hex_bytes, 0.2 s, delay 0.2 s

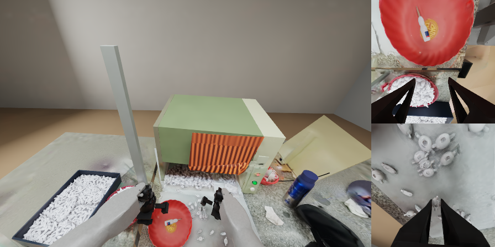R 201 871 370, -1 100 0, 45 1 89, 19. L -175 760 322, 0 100 0, -2 0 -100, 70. Base. Camera 912, 1 53 85, 100 -2 0

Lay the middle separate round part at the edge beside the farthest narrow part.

7F36A27F68027F96A1EC9800800800800800800385800800800
